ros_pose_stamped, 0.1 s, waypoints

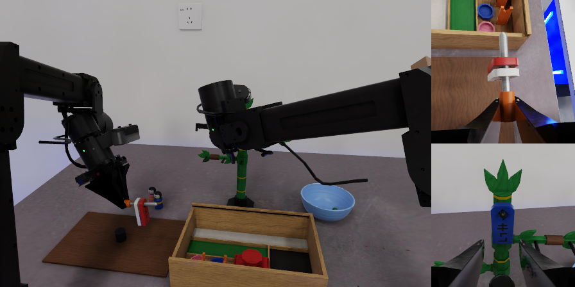R 455 23 255, 96 -7 -26, -8 -100 -2, 34. L 279 245 144, -20 -50 -84, -98 1 22, 13. Camera -195 -17 478, 92 14 -38, 15 -99 0
right_pose: {position: {x: 0.4548, y: 0.0225, z: 0.2550}, orientation: {x: 0.792, y: -0.036, z: 0.609, w: 0.018}}
right_gripper: {position: 0.0339}
left_pose: {position: {x: 0.2792, y: 0.2453, z: 0.1441}, orientation: {x: 0.695, y: -0.662, z: 0.106, w: 0.261}}
left_gripper: {position: 0.0133}

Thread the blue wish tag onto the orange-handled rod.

right_pose: {position: {x: 0.4628, y: 0.0220, z: 0.2538}, orientation: {x: 0.791, y: -0.040, z: 0.610, w: 0.022}}
right_gripper: {position: 0.0342}
left_pose: {position: {x: 0.2796, y: 0.2456, z: 0.1444}, orientation: {x: 0.696, y: -0.662, z: 0.104, w: 0.259}}
left_gripper: {position: 0.0000}
